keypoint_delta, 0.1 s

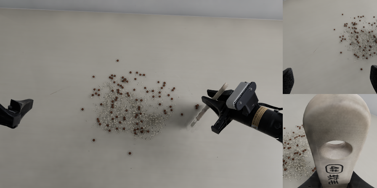R 182 685 328, -71 39 59, 64 0 77, 19. L -286 534 259, 26 75 61, 92 0 -40, 98. Camera 835, 0 90 44, 100 0 0

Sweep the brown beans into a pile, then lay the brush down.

R500500500512500515488500485 L500497500506500497499500503
